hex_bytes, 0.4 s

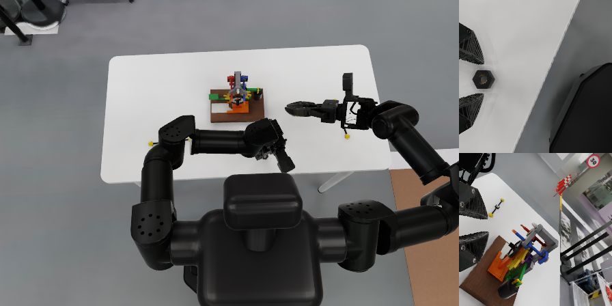R 200 1008 484, -90 35 26, 43 59 68, 17. L 137 1227 380, -2 100 2, -90 0 -44, 39. Camera 1250, -1 95 30, 100 1 0

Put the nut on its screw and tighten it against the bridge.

800800800800800800D117FC80486C80080080094C
